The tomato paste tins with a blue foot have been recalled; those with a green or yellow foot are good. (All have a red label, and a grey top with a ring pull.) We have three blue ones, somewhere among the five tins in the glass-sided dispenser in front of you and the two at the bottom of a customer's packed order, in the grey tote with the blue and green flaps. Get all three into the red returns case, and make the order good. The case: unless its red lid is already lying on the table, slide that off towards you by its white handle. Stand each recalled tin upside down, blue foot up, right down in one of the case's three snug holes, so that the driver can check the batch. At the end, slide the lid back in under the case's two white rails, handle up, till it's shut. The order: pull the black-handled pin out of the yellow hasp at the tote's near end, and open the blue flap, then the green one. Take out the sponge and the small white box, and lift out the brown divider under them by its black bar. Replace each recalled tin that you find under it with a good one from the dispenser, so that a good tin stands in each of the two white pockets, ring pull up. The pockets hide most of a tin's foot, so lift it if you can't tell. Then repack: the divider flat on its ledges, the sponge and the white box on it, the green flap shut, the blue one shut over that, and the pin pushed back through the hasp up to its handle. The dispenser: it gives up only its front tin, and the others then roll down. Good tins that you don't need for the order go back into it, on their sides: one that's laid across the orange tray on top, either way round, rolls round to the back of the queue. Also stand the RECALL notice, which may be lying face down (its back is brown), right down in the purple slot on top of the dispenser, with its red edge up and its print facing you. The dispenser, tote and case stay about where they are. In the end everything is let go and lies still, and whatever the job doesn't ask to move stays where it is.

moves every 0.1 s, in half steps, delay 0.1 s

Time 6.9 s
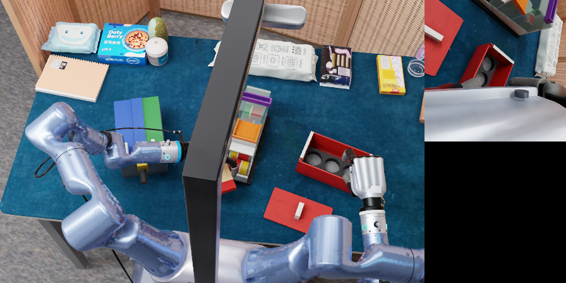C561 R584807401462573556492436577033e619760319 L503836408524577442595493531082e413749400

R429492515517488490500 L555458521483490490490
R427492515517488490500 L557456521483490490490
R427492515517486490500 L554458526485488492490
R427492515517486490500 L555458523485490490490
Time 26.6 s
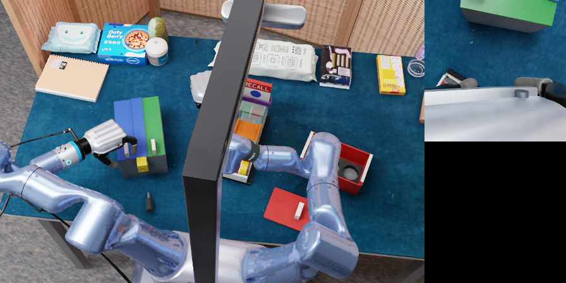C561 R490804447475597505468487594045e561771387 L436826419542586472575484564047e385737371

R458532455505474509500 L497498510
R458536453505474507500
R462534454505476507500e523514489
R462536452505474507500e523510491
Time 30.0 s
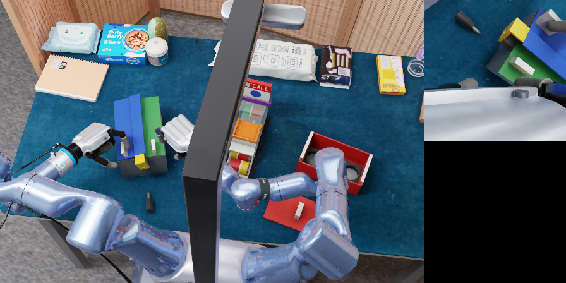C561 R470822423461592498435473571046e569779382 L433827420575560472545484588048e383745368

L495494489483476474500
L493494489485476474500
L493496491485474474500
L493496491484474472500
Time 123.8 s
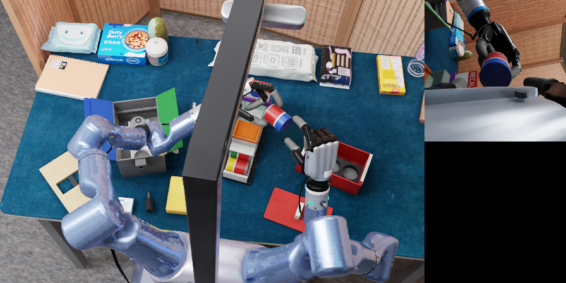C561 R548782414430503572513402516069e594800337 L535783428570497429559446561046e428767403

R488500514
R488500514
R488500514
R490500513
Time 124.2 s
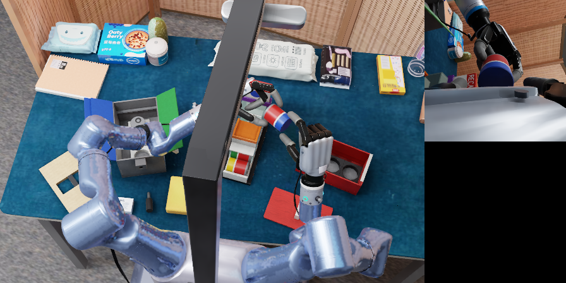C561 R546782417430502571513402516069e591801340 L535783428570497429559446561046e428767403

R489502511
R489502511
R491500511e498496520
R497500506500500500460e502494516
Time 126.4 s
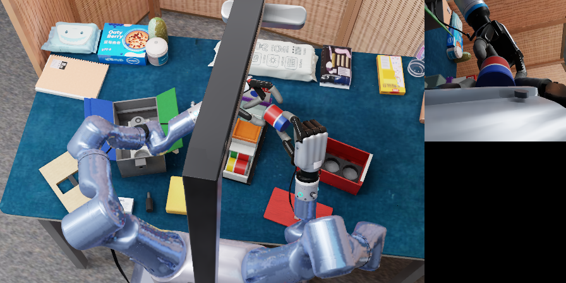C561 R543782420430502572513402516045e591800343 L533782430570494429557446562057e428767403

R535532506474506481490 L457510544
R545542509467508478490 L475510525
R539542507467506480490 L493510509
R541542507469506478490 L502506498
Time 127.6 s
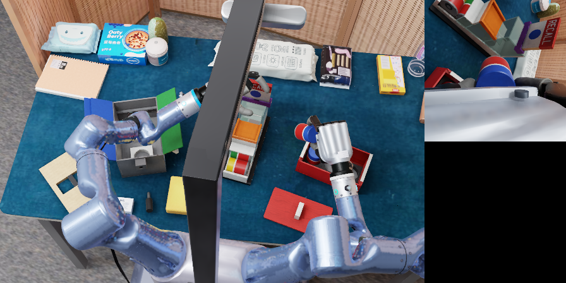C561 R566805424456570556481432571045e616770330 L526782437571495430557446562058e427767403

R539538507469506480490 L503506496
R539538509469506480490 L501506496
R539538507467506480490 L501506496
R539538507467506480490 L503506496
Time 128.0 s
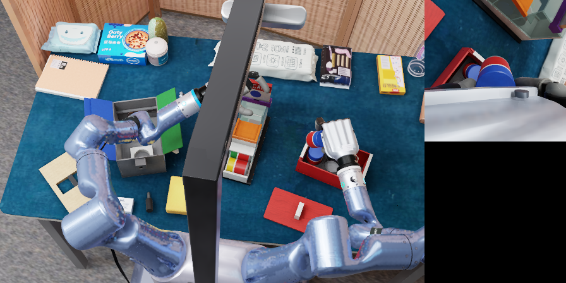C561 R574813426470587540475453585045e619759332 L526782437571495430557446562058e427767403

R539538507469506480490 L503506496
R537538508469506480490 L501506496
R537536508469506480490 L501506496
R535538508472506481490 L503506496
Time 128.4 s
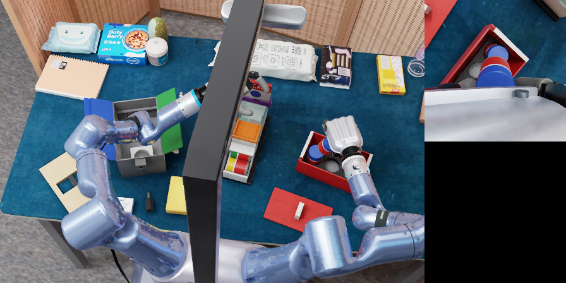C561 R583822427487597520474477594045e619749337 L526782437571495430557446562058e427767403

R535542508472506483490 L503506496
R527552503478506487490 L501506496
R516550502487504492490 L501506496
R506544499492502497490 L501504496
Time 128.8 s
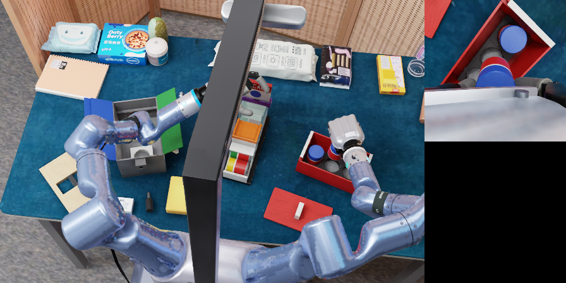C561 R589830429499600504476496597045e617745345 L526782437571495430557446562058e427767403

R506534501 L503504496
R502530500 L502506498
R500528498 L502506498
R502522498 L502506498
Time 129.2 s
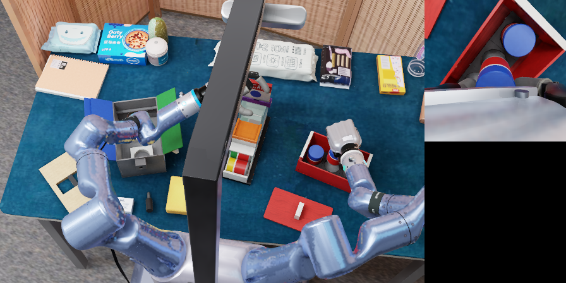C561 R589837429500600502476498597045e617750347 L526782437571495430557446562058e427767403

R504518498 L503506496
R504516500 L503506496
R502514498 L502506498
R502514498 L501506496
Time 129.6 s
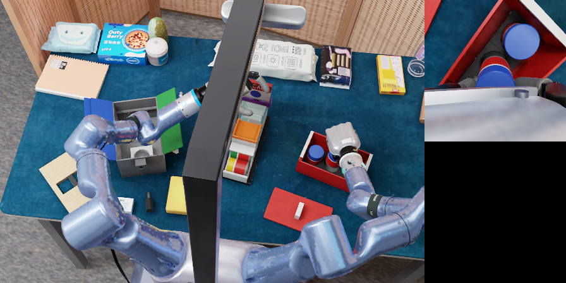C561 R589841429500600502476498597045e616753348 L526782437571495430557446562058e427767403

R502514498 L503506496
R504510498 L503506496
R502504498 L503506496
R504502500e499496506 L503506496
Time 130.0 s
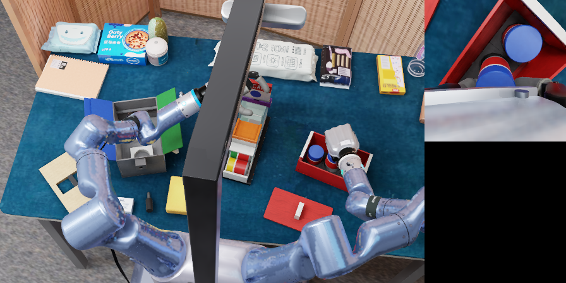C561 R589843429500600502476498597045e616755348 L526782437571495430557446562058e427767403

L503506496
L502504498
hold
hold
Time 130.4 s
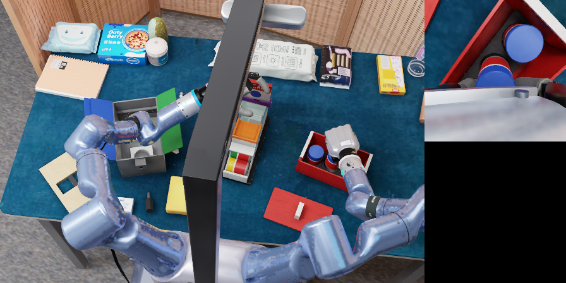C561 R590843429500600501476499597045e616755349 L527783436571496430558446561058e427767403

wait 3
R500508498
R500516498
R498514496
R500514498
R500514498
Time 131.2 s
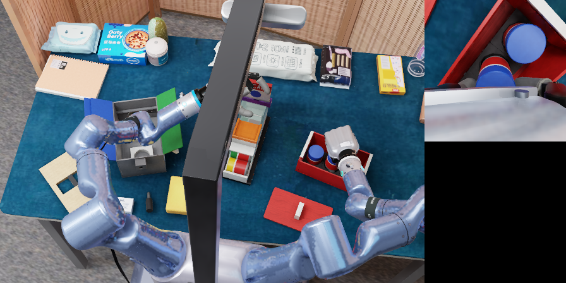C561 R590845429500600502476498597045e616756349 L527783436571496430558446561058e427767403

R500518496
R500520496
R499522494
R499514494
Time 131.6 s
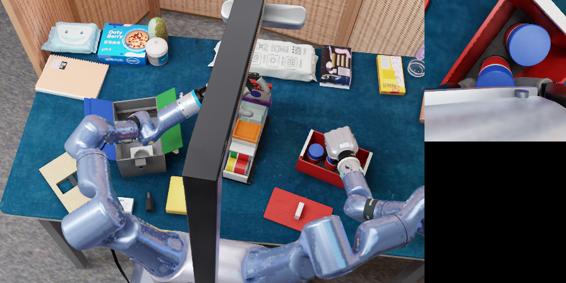C561 R590847429500600502476498597045e615759349 L527783436571496430558446561058e427767403

R499506494
R499506494
R500506496
R500506496
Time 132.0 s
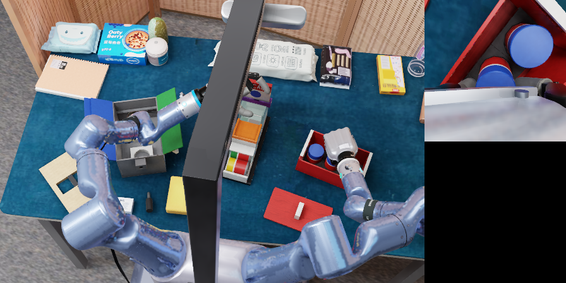C561 R590848429500600502476498597045e615759349 L527783436571496430558446561058e427767403

R500504496
R500504496
R500504496
R500504496
R500504496
R500504496
R500504496
R500504496
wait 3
R500500498500500500519
R500500498500500500519
R500500500500500500513
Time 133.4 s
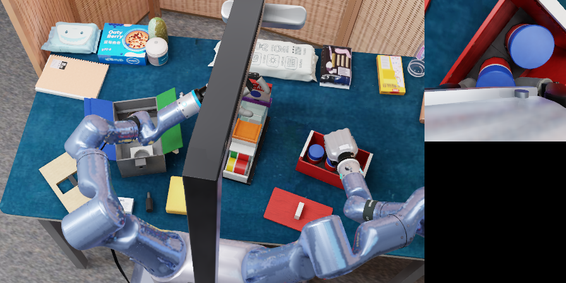C561 R590849429500600501476498597048e615760349 L527783436571496430558446561058e427767403

hold
hold
hold
R498486502
R500476502
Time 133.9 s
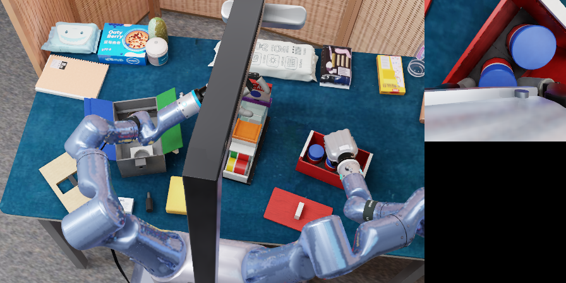C561 R590849428500600501476499597051e615759348 L527783436571496430558446561058e427767403

R500462504
R500454504
R499468504
R499488504
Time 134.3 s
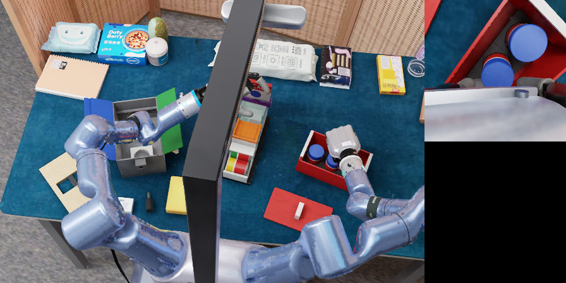C561 R590842428500600501477499597051e616754348 L527783436571496430558446561058e427767403

R496498502
R496498502
R498496502
R498496502
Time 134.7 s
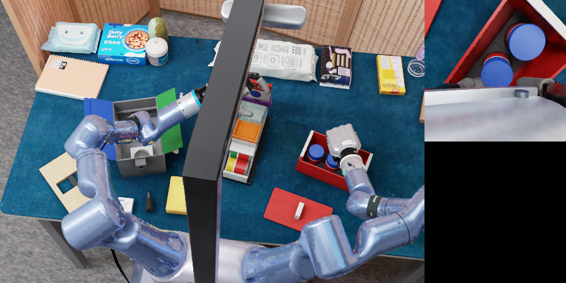C561 R590842428500600501477499597051e616753348 L527783436571496430558446561058e427767403

R498496502
R498498502
R498498502
R498498502
R498498502
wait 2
R470488500503488496527
R441480495507478493527
R439482493507476493515
R443484493507478493505
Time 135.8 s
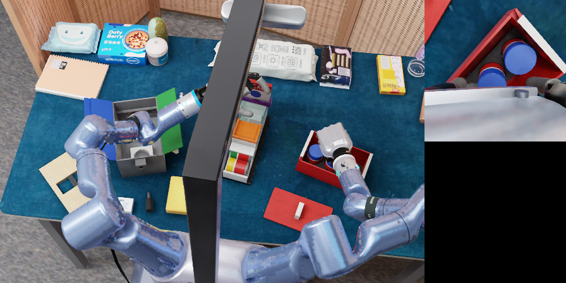C561 R583839428503600504467497594074e616753349 L527783436571496430558446561058e427767403

R437482494507474491500
R439482493505476493500
R440484491507476493500
R436484490507474491500
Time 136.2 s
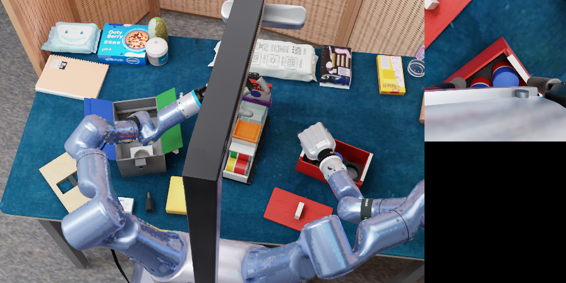C561 R571835427507599510452494587075e615753351 L527783436571496430558446561058e427767403

R440488491505478493500
R440490489507478493500
R434494484507474491500
R440496487505476493500
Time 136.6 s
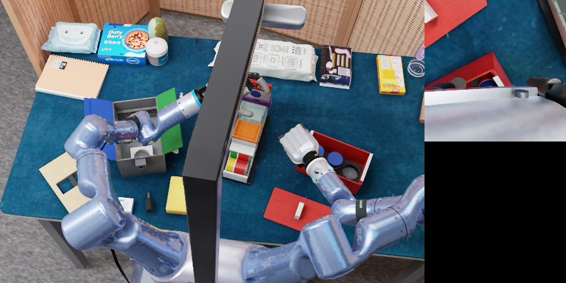C561 R558833425511598517437494578075e614754353 L527783436571496430558446561058e427767403

R442500485505476493500
R437502481507474491500
R443502483507478493500
R443506481507478493500
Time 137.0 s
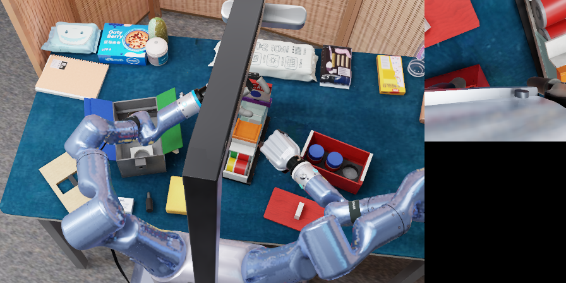C561 R546832422513596524425494565075e612756357 L527783436571496430558446561058e427767403

R437510478507474491500e481514528
R443510481505476493500e481510528
R447512480507478493500
R447514478507476491500
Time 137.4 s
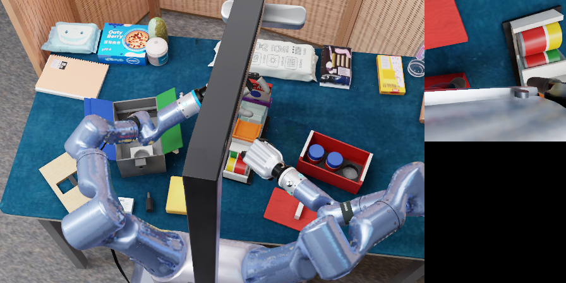C561 R534834418513594531415495552075e609758362 L527783436571496430558446561059e427767403

R447514478505478493500
R471508490503488496500
R476508489501490496500
R475508491503488496500
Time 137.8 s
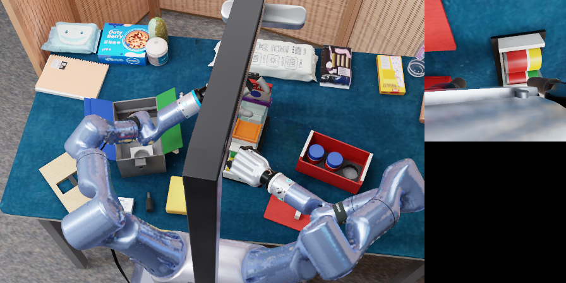C561 R526836415513593536409497541075e606761365 L527783436571496430558446561059e427767403

R472510489503488496500
R479506491501490496500
R483506492502492498500
R487506494502494498500
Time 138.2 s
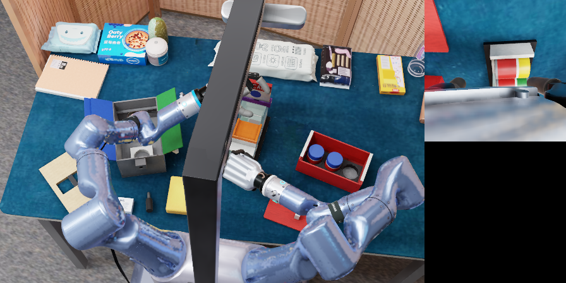C561 R521837413513591538406499534075e604763367 L527783436571496430558446561059e427767403

R487506494502494498500
R487504494502494498500
R487504494502494498500
R491504495
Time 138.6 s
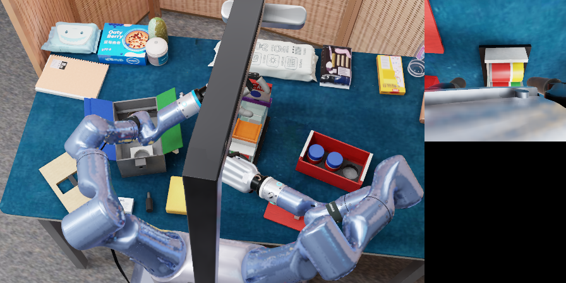C561 R518837412512591540405499530075e603763368 L527783436571496430558446561059e427767403

R498502498
hold
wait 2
R499508526
R499516555
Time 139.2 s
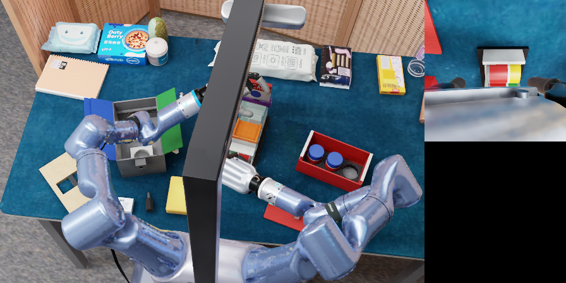C561 R518838412512591540404500529075e602764369 L527783436571496430558446561059e427767403

R497522561
R496528549
R497538527
R497544512
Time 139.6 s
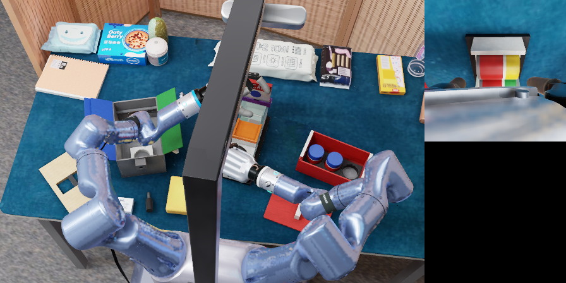C561 R518844423512591540404500530075e598766372 L527783436571496430558446561059e427767403

R498540500
R500532498
R500516500500500500460
R502506498500500500460
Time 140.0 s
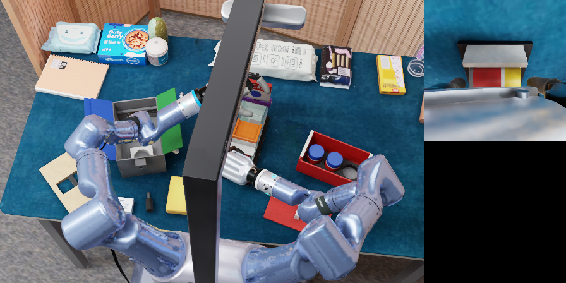C561 R517850423512591541404500529068e595771372 L527783436571496430558446561059e427767403

R502500500500500500473
R500500500500500500476
R500500500500500500476
R500500500500500500476
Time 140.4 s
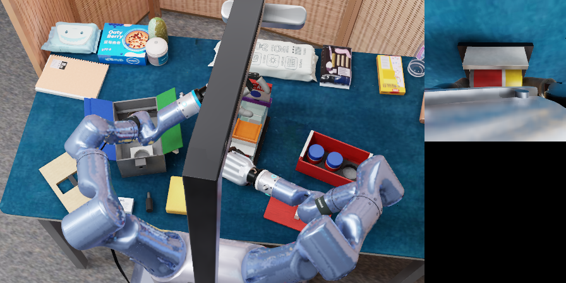C561 R517851423512590541404500529059e595771372 L527783436571496430558446561059e427767403

R500478500
R500454500
R498432500
R500426502
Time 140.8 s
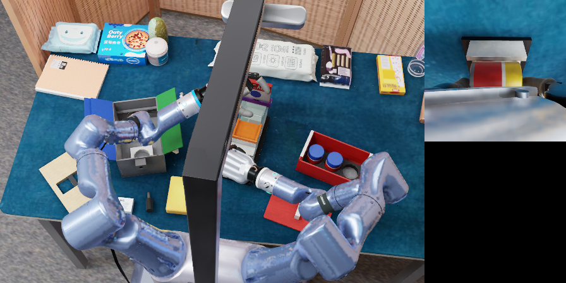C561 R517845423513591541404501528059e597767373 L527783436571496430558446561059e427767403

R500454504
R498484502
hold
hold
